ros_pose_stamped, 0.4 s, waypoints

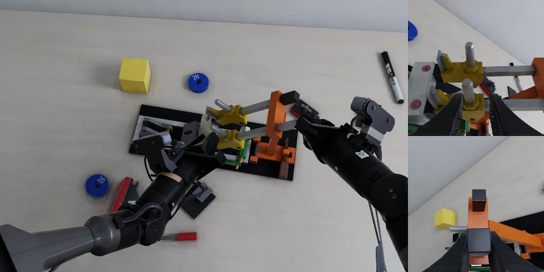R 352 -162 246, 73 45 -51, -4 -72 -69, 17. L 334 15 170, 85 -41 -34, -6 -71 70, 25. Camera -1 -14 951, 40 4 -91, 10 -99 0
right_pose: {position: {x: 0.3523, y: -0.1617, z: 0.2461}, orientation: {x: -0.854, y: 0.167, z: -0.364, w: 0.333}}
right_gripper: {position: 0.0168}
left_pose: {position: {x: 0.3338, y: 0.0155, z: 0.1696}, orientation: {x: 0.804, y: 0.157, z: 0.459, w: 0.343}}
left_gripper: {position: 0.0253}

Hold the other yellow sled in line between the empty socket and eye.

right_pose: {position: {x: 0.3477, y: -0.1477, z: 0.2258}, orientation: {x: -0.865, y: 0.165, z: -0.339, w: 0.332}}
right_gripper: {position: 0.0000}
left_pose: {position: {x: 0.3339, y: 0.0193, z: 0.1656}, orientation: {x: 0.809, y: 0.160, z: 0.456, w: 0.336}}
left_gripper: {position: 0.0256}
